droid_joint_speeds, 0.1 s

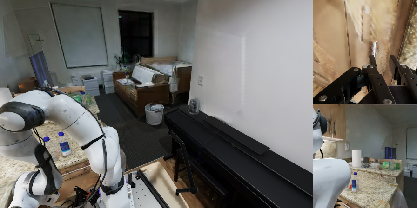R joints 73 31 0 -143 -85 117 -105, 294 284 -52, 84 -29 -46, 49 1 87, 27. Camera -576 45 757, 80 -43 -41, -47 -88 0

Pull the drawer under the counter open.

[0.00, 0.04, 0.00, 0.03, 0.01, -0.01, -0.02, 0.69]
